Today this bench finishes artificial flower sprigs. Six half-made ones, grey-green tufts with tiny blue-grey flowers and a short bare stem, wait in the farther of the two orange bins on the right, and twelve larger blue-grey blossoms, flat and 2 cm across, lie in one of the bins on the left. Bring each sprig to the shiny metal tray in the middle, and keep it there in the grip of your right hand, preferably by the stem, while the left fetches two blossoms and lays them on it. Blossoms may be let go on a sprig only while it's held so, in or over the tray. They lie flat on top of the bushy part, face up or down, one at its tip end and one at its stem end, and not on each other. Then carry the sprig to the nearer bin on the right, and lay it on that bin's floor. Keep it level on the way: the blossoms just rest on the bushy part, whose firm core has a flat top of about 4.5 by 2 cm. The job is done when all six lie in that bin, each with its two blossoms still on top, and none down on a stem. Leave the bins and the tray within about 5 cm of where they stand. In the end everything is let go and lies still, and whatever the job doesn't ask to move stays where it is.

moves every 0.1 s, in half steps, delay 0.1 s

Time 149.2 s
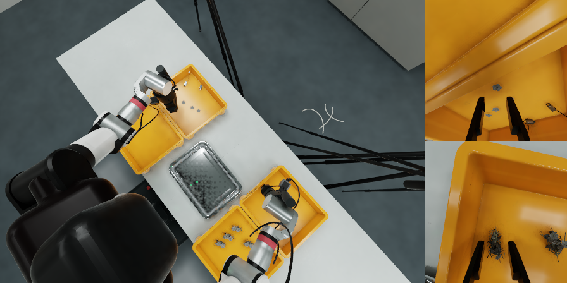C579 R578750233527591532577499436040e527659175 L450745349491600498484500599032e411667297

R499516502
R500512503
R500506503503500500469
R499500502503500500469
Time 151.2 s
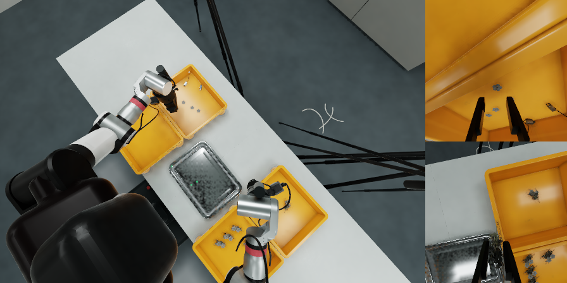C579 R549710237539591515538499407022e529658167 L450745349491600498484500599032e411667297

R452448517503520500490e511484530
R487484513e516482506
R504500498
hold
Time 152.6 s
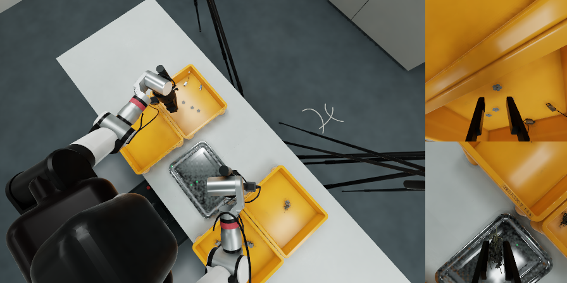C579 R524735244538592494485500401022e511670181 L450745349491600498484500599032e411667297

R393594507497532497490e412534534
R401572507498524496490e423524527
R422550503501516496490e442514520
R450528500500508497490e464508509
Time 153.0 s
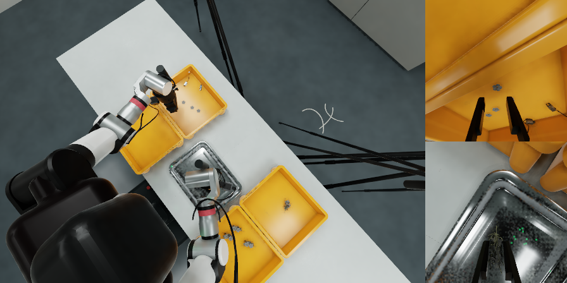C579 R505751246539591486466500406022e497676187 L450745349491600498484500599032e411667297

R480512499e483504504
R494502501
hold
hold
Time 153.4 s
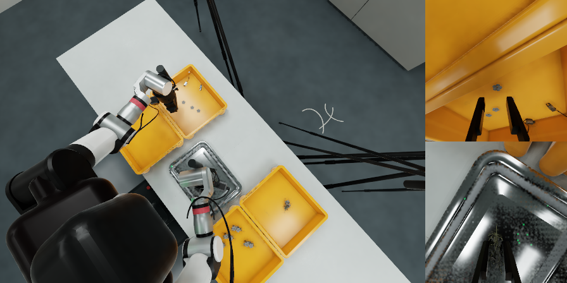C579 R503752246540590485465500406022e494677188 L450745349491600498484500599032e411667297

hold
R497500500502500501514
R497500500502500501513
R500500500500500500509
hold
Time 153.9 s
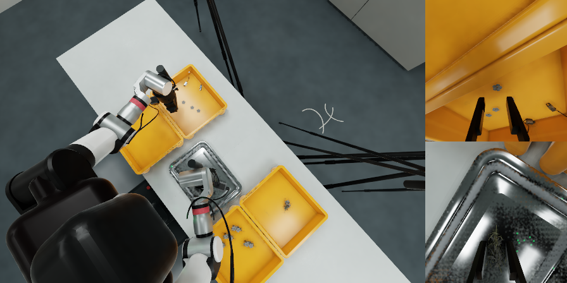C579 R503752246539591485465500406034e495677187 L450745349491600498484500599032e411667297

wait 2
R510504498504500514500
R519506492511500527500
R523506488509504520500
R520504488508502522500e547490471
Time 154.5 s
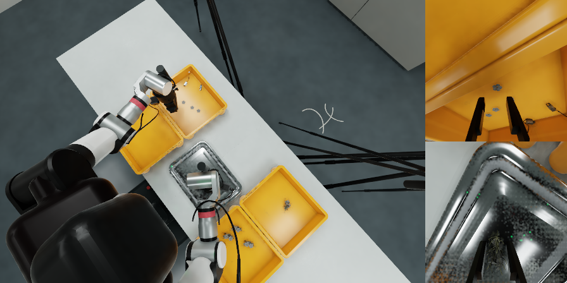C579 R506753245528595490464500407034e499676183 L450745349491600498484500599032e411667297

R518504491511500530500e554484469
R529500490508500519500
R521500494508502519500
R516502493509500523500
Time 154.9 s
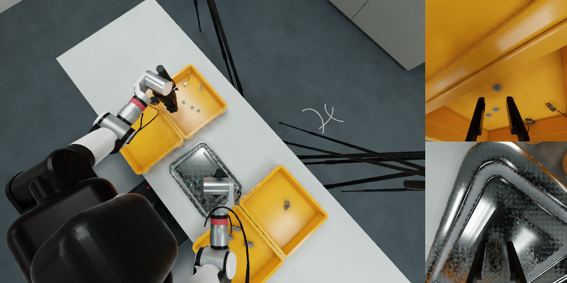C579 R508753244510599497466500406034e506675178 L450745349491600498484500599032e411667297

R523504488508502522500
R512504492503502513477
R507502495500502503477
R500500500500500500487
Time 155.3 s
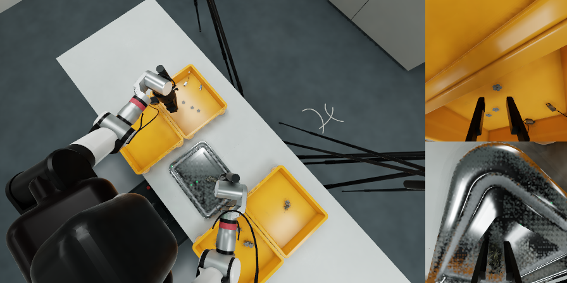C579 R511753243500600500465500406013e508674176 L450745349491600498484500599032e411667297

hold
hold
hold
hold
R500500497500500500490
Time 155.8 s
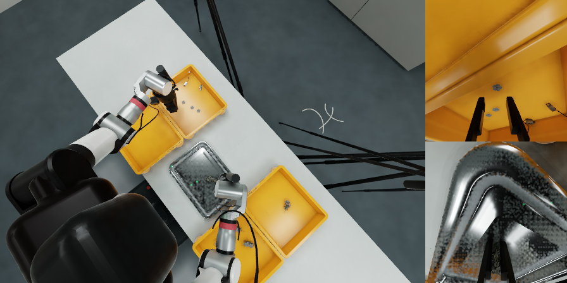C579 R511753243500600500465500406011e509674176 L450745349491600498484500599032e411667297

R501500498500500500490
hold
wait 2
R498464499
R498428499
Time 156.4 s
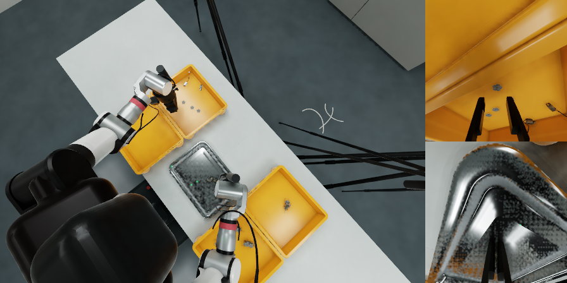C579 R511751242500600499465499406003e509673175 L450745349491600498484500599032e411667297

R502450504
R503486503
hold
hold
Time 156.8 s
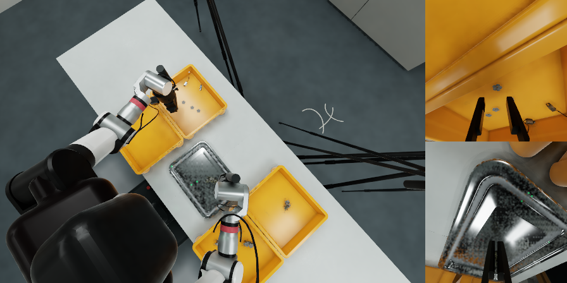C579 R511745243500600500465500406003e510673174 L450745349491600498484500599032e411667297

L500512500
L497524500
L498528499
L498528499
L501530498
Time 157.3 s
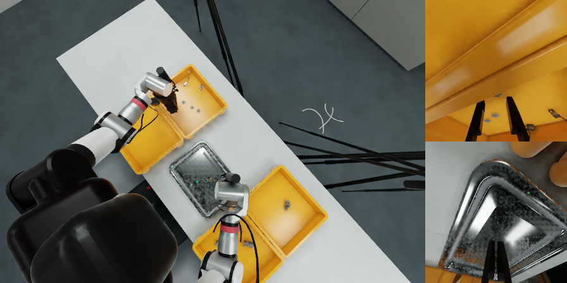C579 R511745243500600500465500406003e510673174 L449750350491600499484500599032e413666297

L500520497
L503512497
L501512498
L501508498500500500481
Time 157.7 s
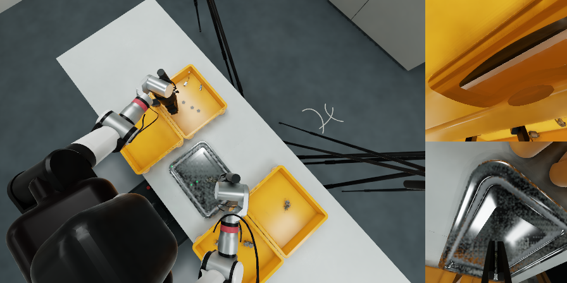C579 R511745243500600500465500406003e510673174 L449754350491600498484500599032e414666298

L501504498500500500481
L503502497500500500489
L503502497500500500495
L500502497500500500495
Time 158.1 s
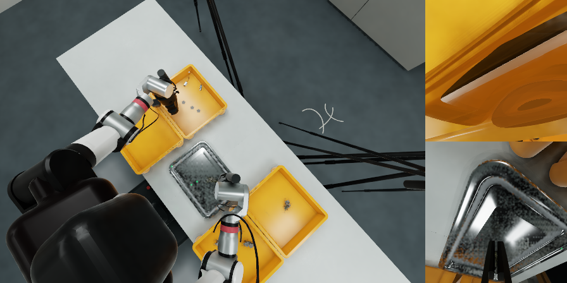C579 R511745243500600500465500406003e511673174 L449754350492600499484500599019e414666298

L500502497500500500495
L500484497500500500505
L500466497
L502434494
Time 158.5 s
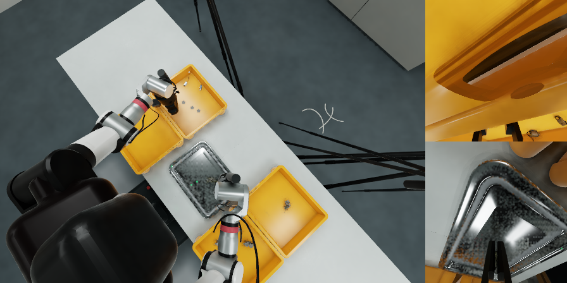C579 R511745243500600500465500406003e511673174 L449750349491600499484500599019e412667297

L506410487
L517404467500518500500
L525408448500534500500
L517448464501522498500
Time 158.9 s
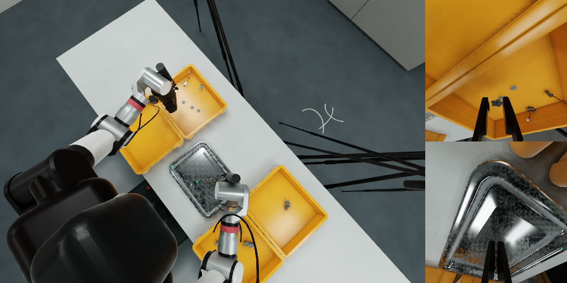C579 R511745243500600500465500406003e511673174 L453731343491600499495500600019e408669295

L503488490501506498500
L497504497
hold
hold
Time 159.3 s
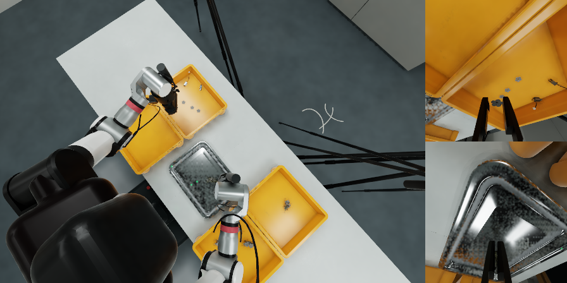C579 R511745243500600500465500406003e511673174 L453730341491600500498500600019e407670293

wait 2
L505500497e503500500
L520504485502504501500e504502495
L541510469506506502500e506506489
L563514449510510500500e510512482
L577516426510514498500e511516478
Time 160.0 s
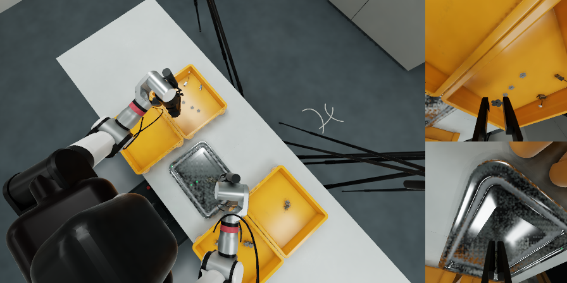C579 R511745243500600500465500406003e511673174 L461731335491600504502496600019e408671291

L587520401507518495500e512516473
L596518377506520492500e511518471
L597516352503520487500e511518468
L590510331498522483500e508518465
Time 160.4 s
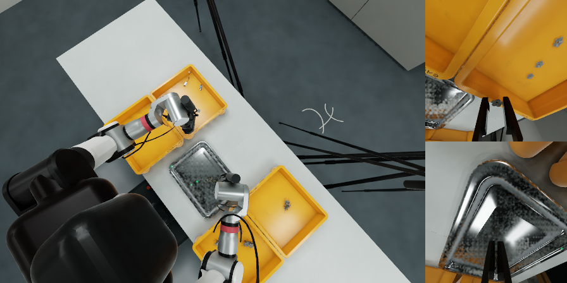C579 R511745243500600500465500406003e511673174 L481734311499600510514491599019e410674286

L576504317496524483500e508516465
L564496309491522482500e508516465
L546490312486520483500e507514467
L531486328484518484500e505512473
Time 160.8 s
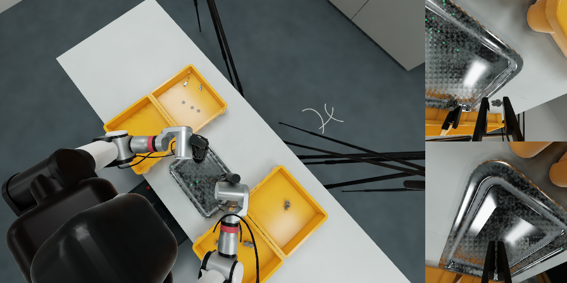C579 R511745243500600500465500406003e511673174 L495734272513599502527494596019e412677279

L516484352486516489500e503508477
L506484389489512491500e502506481
L501490436492506494500e499504489
L498496475e498502496
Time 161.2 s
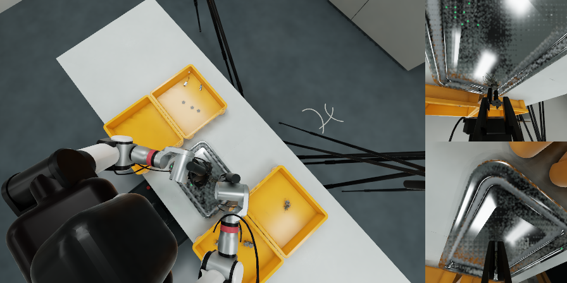C579 R511745243500600500465500406003e511673174 L498731249520598493535500594019e413679275

L497500495
hold
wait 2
L507510498
L514518496
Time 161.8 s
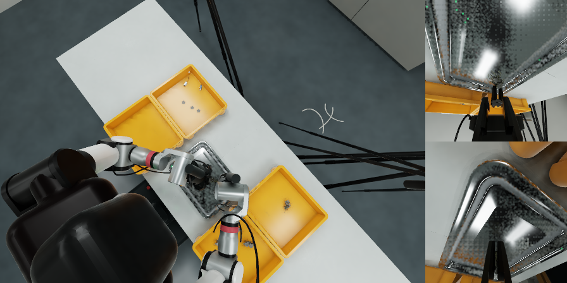C579 R511745243500600500465500406003e511673174 L498731248520598492535500594019e413679274

L520520491502500501500
L522518492
L523518491e526492509
L521518494e525492513
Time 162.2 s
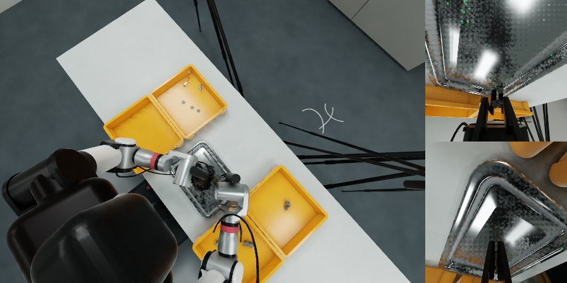C579 R511745243500600500465500406003e511673174 L502736246519598493535500594019e416679273

L511514499
L506512499
L504506498499500502514
L504500498500502500507
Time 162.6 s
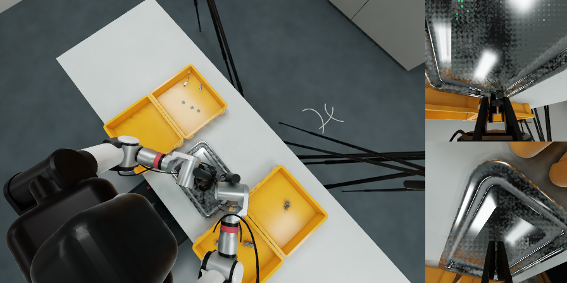C579 R511745243500600500465500406003e511673174 L503738246519598493535500594023e418678274

hold
hold
hold
hold
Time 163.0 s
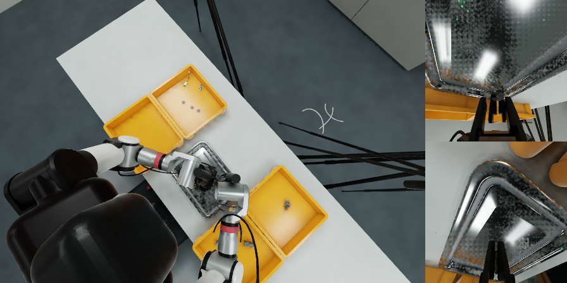C579 R511745243500600500465500406003e511673174 L503738246519598493535500594026e418678275

hold
L493482502
L486464504
L473434511499498502506e488490534
L464412515499498502506e487486541
L481442513
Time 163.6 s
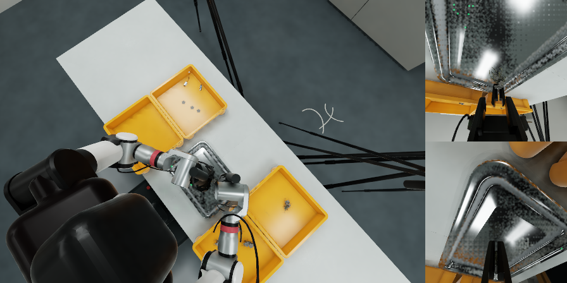C579 R511745243500600500465500406003e511673174 L498725247518598492535501593031e417677278

L495484506
L497500503
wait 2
L503504518502494501500e500500503
L517510561503478503500e503496505
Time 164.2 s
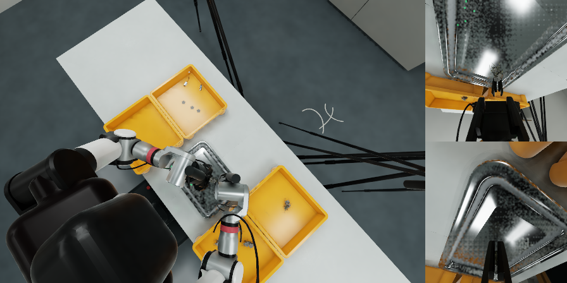C579 R511745243500600500465500406003e511673174 L498723249519598493534500594031e417676281

L533520620507458504500e508492512
L538524674507440504500e512490517
L527524712506426505500e513486521
L505522735503418505500e515484526
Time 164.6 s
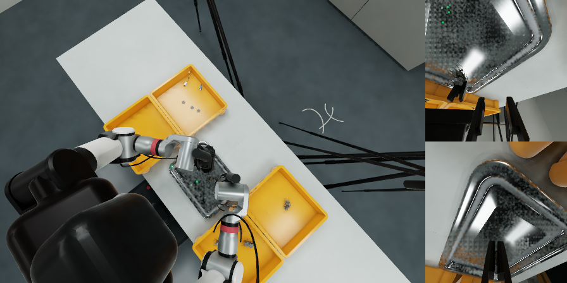C579 R511745243500600500465500406003e511673174 L504728282516599504494497600031e418674284

L480520738502414504500e514482527
L452522725499412504500e512482526
L432522695495418503500e509484523
L423522659492428501500e506484521
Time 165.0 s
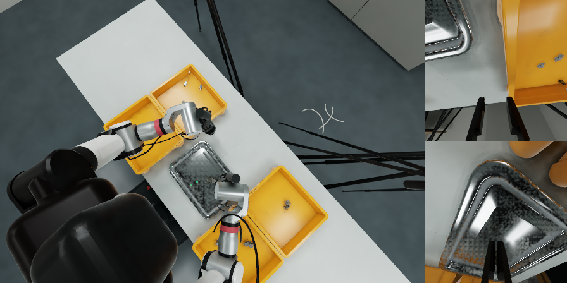C579 R511745243500600500465500406003e511673174 L496733328507599511437496577031e421671289

L425522619493438499500e503488518
L439520580493454499500e503490513
L462512543494474501500e504494508
L486504517497490500500e502496504
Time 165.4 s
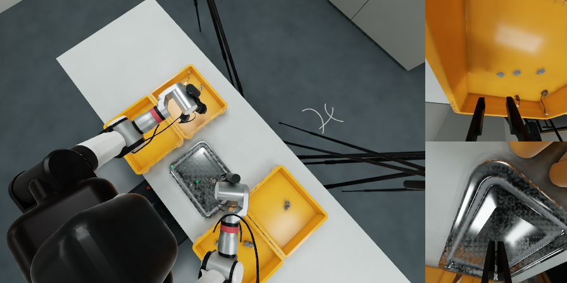C579 R511745243500600500465500406003e511673174 L483737346504600508415500552031e421669292

hold
hold
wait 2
L502512501
L500524500
